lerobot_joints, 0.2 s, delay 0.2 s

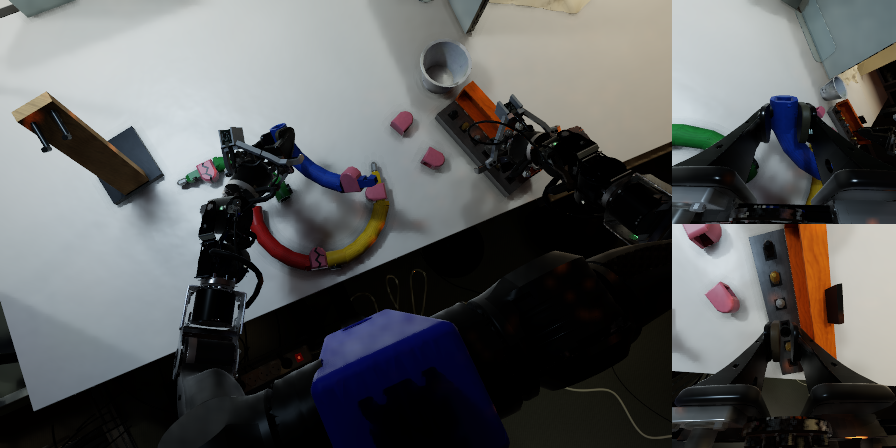R joints -9 61 -22 78 61 4 -25, 231 -379 74, 43 4 -90, 7 -100 -1, 12. L joints -22 -11 37 68 -56 -6 22, 392 -12 128, 62 -65 -45, -37 -74 56, 30. Camera 93 12 919, 14 -6 -99, -41 -91 0
{"right_j1.pos": -9.4, "right_j2.pos": 61.2, "right_j3.pos": -21.6, "right_j4.pos": 77.7, "right_j5.pos": 61.4, "right_j6.pos": 4.1, "right_j7.pos": -25.4, "right_grip.pos": 14, "left_j1.pos": -22.1, "left_j2.pos": -11.2, "left_j3.pos": 36.8, "left_j4.pos": 67.8, "left_j5.pos": -55.8, "left_j6.pos": -6.2, "left_j7.pos": 22.5, "left_grip.pos": 36}

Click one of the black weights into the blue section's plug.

{"right_j1.pos": -9.7, "right_j2.pos": 61.6, "right_j3.pos": -21.3, "right_j4.pos": 78.3, "right_j5.pos": 61.7, "right_j6.pos": 3.2, "right_j7.pos": -25.8, "right_grip.pos": 0, "left_j1.pos": -22.1, "left_j2.pos": -11.2, "left_j3.pos": 36.8, "left_j4.pos": 67.8, "left_j5.pos": -55.8, "left_j6.pos": -6.2, "left_j7.pos": 22.5, "left_grip.pos": 0}
